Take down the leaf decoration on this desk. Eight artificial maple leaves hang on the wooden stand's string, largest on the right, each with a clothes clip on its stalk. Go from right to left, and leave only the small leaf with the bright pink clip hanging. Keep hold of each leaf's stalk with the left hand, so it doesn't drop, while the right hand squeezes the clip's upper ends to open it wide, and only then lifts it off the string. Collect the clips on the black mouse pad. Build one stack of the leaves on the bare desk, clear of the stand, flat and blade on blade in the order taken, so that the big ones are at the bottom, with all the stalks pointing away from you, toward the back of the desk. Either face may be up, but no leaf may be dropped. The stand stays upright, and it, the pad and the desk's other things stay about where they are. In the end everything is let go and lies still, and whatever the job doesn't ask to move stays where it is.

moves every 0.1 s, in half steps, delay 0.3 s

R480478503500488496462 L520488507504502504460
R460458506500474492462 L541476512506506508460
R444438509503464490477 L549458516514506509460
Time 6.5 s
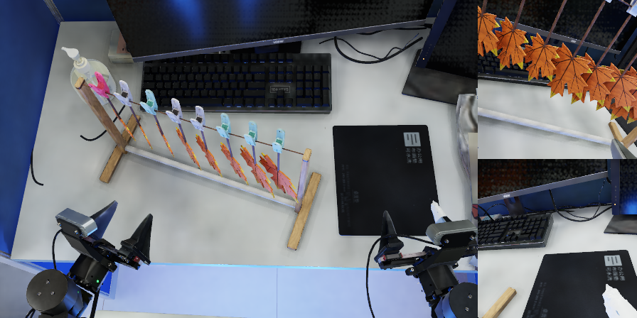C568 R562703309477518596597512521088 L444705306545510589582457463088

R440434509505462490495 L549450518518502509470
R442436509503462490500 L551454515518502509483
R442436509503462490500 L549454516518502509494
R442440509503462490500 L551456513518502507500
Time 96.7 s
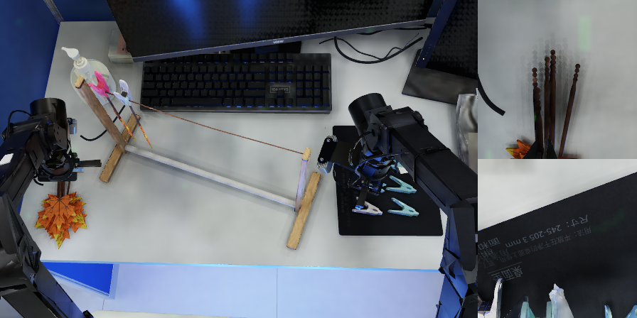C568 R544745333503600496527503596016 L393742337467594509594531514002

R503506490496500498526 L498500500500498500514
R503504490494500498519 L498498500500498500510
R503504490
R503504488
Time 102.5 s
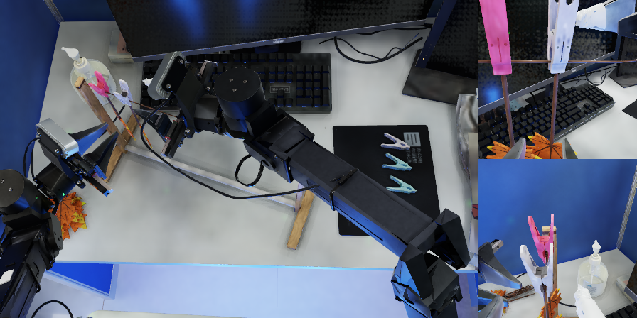C568 R448665345407520532531492595049 L436688336565501576576494435024

R498484500504500506500 L504498498
R498482500504500506500 L504498496
R498482500504500506500 L504498496
R498486500
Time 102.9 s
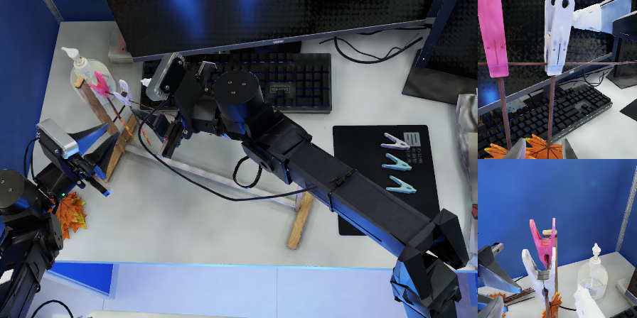C568 R448665345407519532531492595049 L437688336566501575575493435024

R498490500
R498494498
R500496500
hold
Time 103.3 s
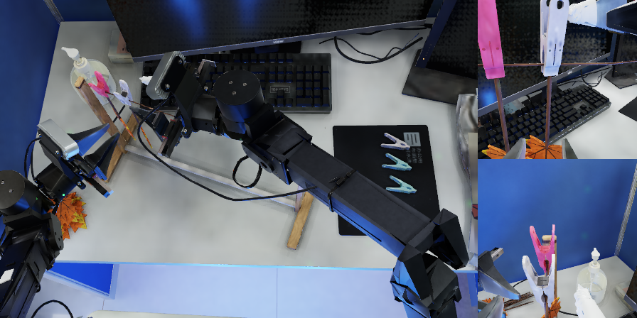C568 R448663345407517532532492595049 L437688335566500575575494434024

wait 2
R482500507500500500492 L517500519
R463502514500500500492 L534500536
R455510514 L536498546
R459516514 L530496547
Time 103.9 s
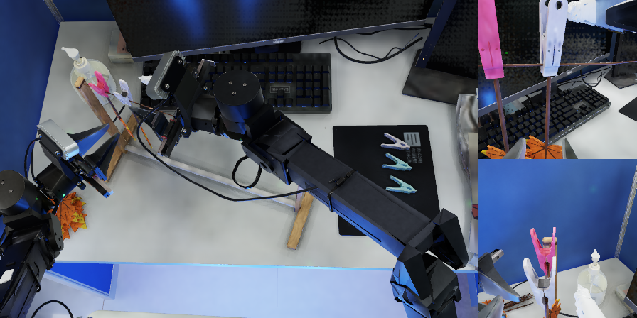C568 R447662346407515533531491594046 L438688336567500574574494433024

R477512511 L516498531
R486508507 L507498520
R488506507 L509498518
R492506504498502498492 L507498514502496502476
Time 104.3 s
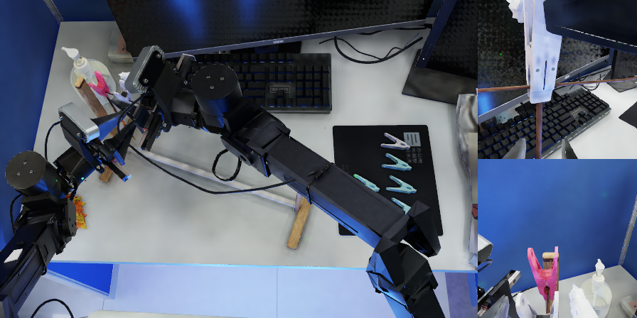C568 R439664348407516532531491595042 L445689343567501574574493433024

R496508502498502496492 L500498508502496502476
R500506500498502498495 L496498506502498500490
R500506500 L496498504
R500504500 L498496504
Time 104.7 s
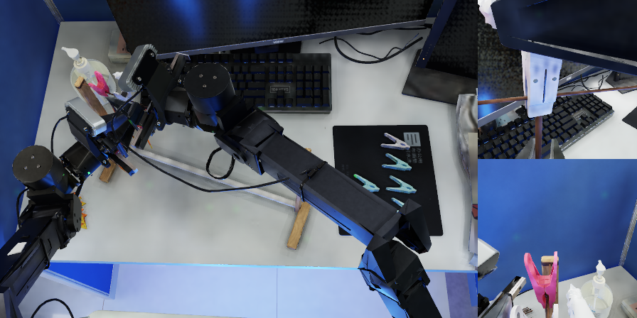C568 R437664349407516532531491595035 L447689345567501574574494433002

L496496504
R500504500500500498466 L496498504
R500504500500500498466 L498498504
R502502500500500498481 L498498504
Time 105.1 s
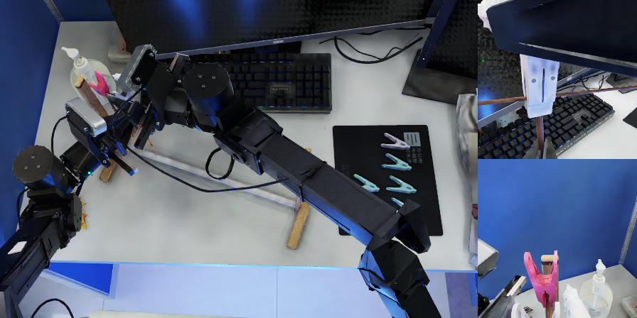C568 R437664349407516533532491594034 L447689345567501574574495433002

R500500498500498500484 L498498502
R500500498500498500484
R500500498500498500484
R500488498
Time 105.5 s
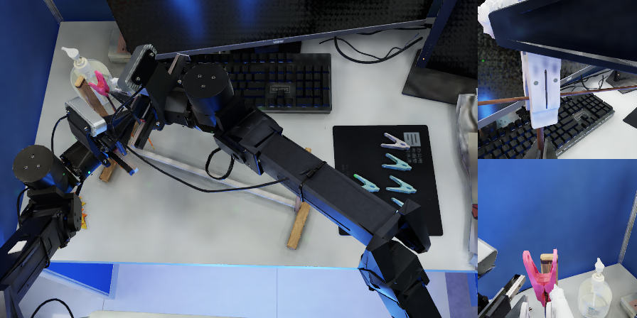C568 R437664349407517533532492594016 L447689345567500574574495433002

R500478498
R500470498
R500470498
R500482500
R500488502
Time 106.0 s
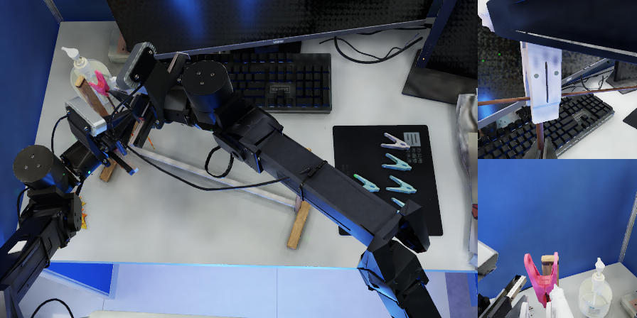C568 R437661349407517532531492595016 L446688345566500575575494434002

R498486502
R498486502
R498488502
R498496502
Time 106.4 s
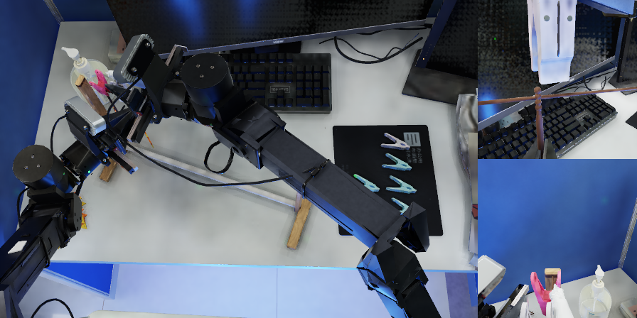C568 R437657349407517532531492595016 L446688345566500575575494434002

hold
hold
hold
hold
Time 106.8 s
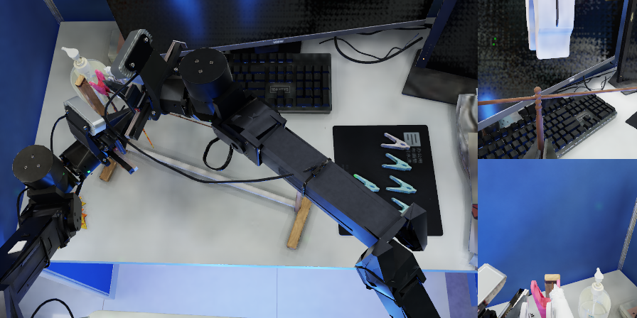C568 R437656349407517532531492595016 L446688345566500575575494434002

hold
hold
hold
R528494507498502492490 L502518502
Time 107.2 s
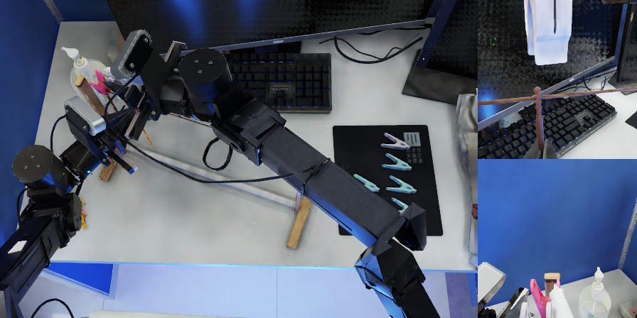C568 R437656349407517532531492595016 L446688345566500575575494434002

R557492513495502484490 L502534504
R577496516493500478490 L511530485
R583496516493500478490 L518528467492500500498
R579512510491500478490 L522516455494500500498
R572524506491498478490 L520506451
R572530506491498478490 L510510453
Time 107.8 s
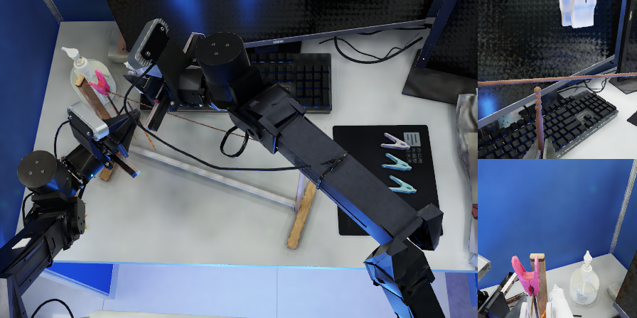C568 R448656353410529532531492595016 L448692343567500574574495433002

R572534506491498476490 L498510458
R570536504491498476490 L480514467492494502498
R570536502491498478490 L469518474486492505498
R570534500491498478490 L463532488478488509498
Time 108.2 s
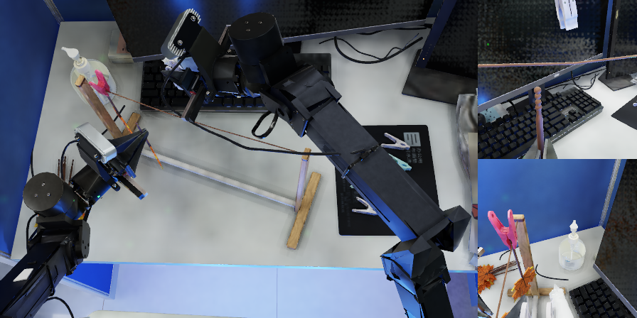C568 R461663356415543530530493595016 L450691333567499574574496433002

R568534501491498478490 L462544500471486513498
R566540499491498478490 L462550510467482514498
R566544497491498478490 L461550512469480516498
R566548497491498478490 L461552512469478516498
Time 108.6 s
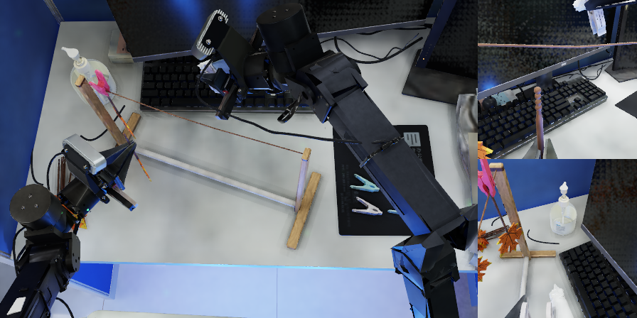C568 R472669357421554528530494595016 L445693331562507578579494438002

R566546495491498478490 L460550510469480516498
R566546495491498478490 L458550506469480516498
R566546495491498476490 L456550502467480516498
R566550495491500476490 L454548498467480516498
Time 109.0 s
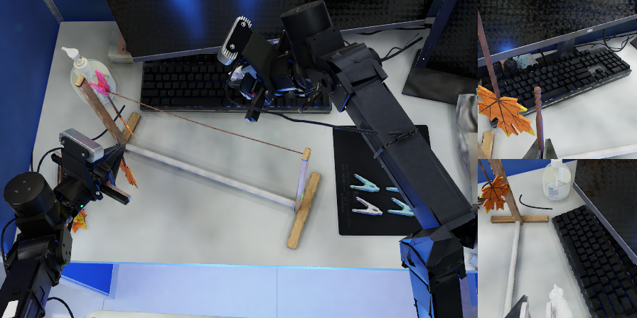C568 R485680358430567524528496596016 L437700333549529582587492451002

R566554493489500477490 L454546494469480516498
R566556491489500477490 L453544490469480516498
R566554491489500477490 L453542490469480518498
R563556487489500477490 L453542490469480518498
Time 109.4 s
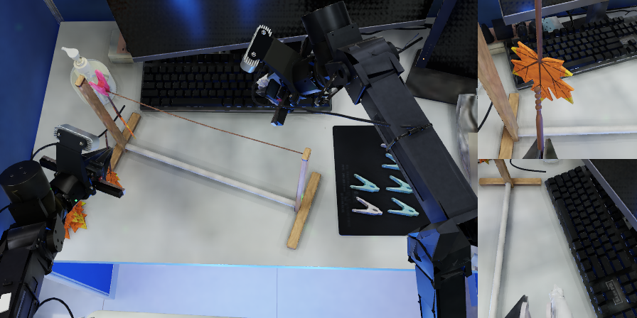C568 R496689358440577520528496596016 L429707334534548580593493464002

R563554485489498477490 L451542488467480516498
R563554483489498477490 L451540488467480516498
R563552483489500477490 L451538488469480516498
R563552479489500477490 L451538488469480516498
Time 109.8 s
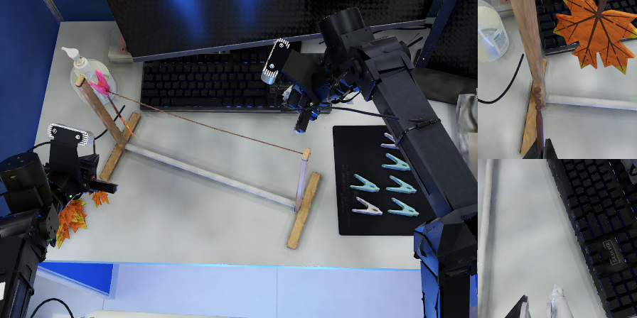C568 R507700357451586515527498596016 L421713334519565574597498478002

R563550479491500476490 L451536488469480516498
R563550477491500478490 L451536490469480516498
R561548479491500478490 L450536493467478514498
R559548479491500478490 L450536495467478514498
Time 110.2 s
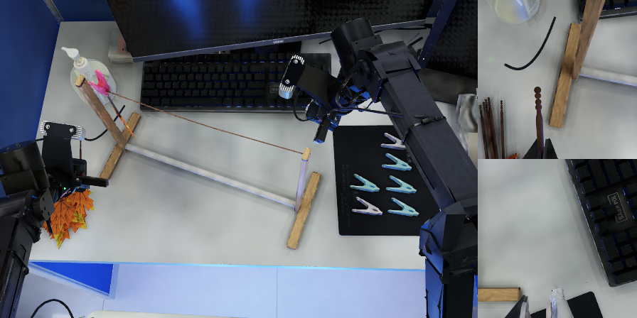C568 R518711355464593510527500596016 L412718334503578562599505490002

R559550479491500476490 L452536494469478516498
R557552477491500476490 L456538496469478516498
R555552477491500478490 L458538498469478516498
R553554475491500478490 L462540498469478514498
